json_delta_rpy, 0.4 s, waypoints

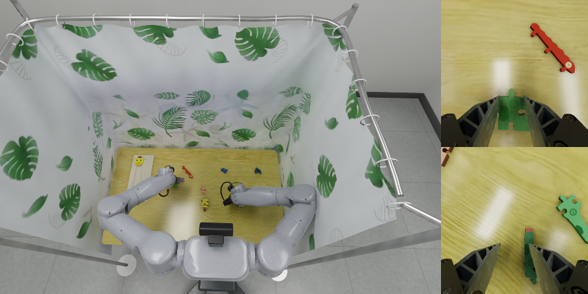R 346 -77 39, 21 13 -97, 51 -86 0, 35. L 443 277 46, 30 2 -95, 4 -100 0, 29. Camera -84 -14 1407, 50 1 -87, 3 -100 0

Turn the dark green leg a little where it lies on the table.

{"right": {"position": {"x": -0.1, "y": -29.2, "z": -13.0}, "rotation": {"roll": -0.1, "pitch": 0.4, "yaw": 5.1}, "grip": 0.44}, "left": {"position": {"x": -0.1, "y": 0.0, "z": 0.0}, "rotation": {"roll": 0.0, "pitch": -0.1, "yaw": 0.0}, "grip": 0.28}}
